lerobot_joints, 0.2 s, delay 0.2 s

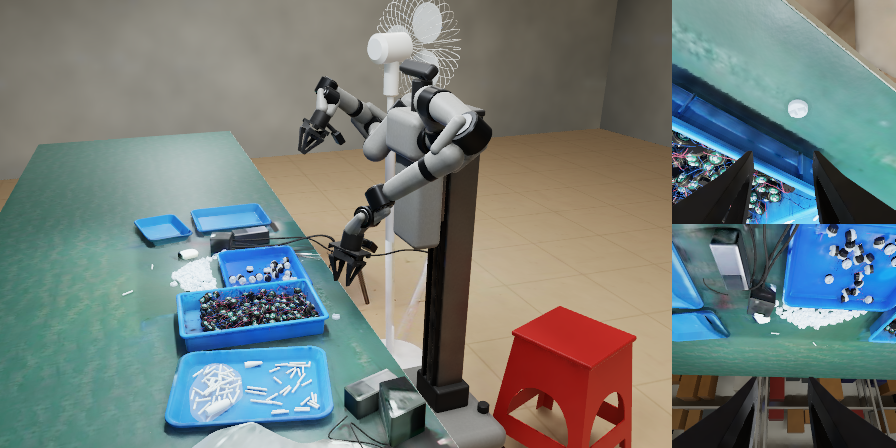R joints 52 82 115 -138 24 -68 -92, 272 -250 350, 54 0 -84, -1 100 -1, 31. L joints -63 78 -93 -125 -50 1 -46, 317 220 101, 25 3 -97, -51 85 -11, 37. Camera 890 1690 836, -33 -88 -34, -94 35 0
{"right_j1.pos": 52.4, "right_j2.pos": 82.0, "right_j3.pos": 114.6, "right_j4.pos": -137.6, "right_j5.pos": 23.8, "right_j6.pos": -67.9, "right_j7.pos": -91.8, "right_grip.pos": 35, "left_j1.pos": -62.7, "left_j2.pos": 77.9, "left_j3.pos": -93.2, "left_j4.pos": -125.1, "left_j5.pos": -49.7, "left_j6.pos": 1.0, "left_j7.pos": -46.0, "left_grip.pos": 41}

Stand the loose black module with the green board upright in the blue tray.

{"right_j1.pos": 52.4, "right_j2.pos": 82.0, "right_j3.pos": 114.6, "right_j4.pos": -137.6, "right_j5.pos": 23.8, "right_j6.pos": -67.9, "right_j7.pos": -91.8, "right_grip.pos": 34, "left_j1.pos": -62.7, "left_j2.pos": 77.2, "left_j3.pos": -95.0, "left_j4.pos": -119.7, "left_j5.pos": -65.2, "left_j6.pos": -9.3, "left_j7.pos": -37.0, "left_grip.pos": 41}
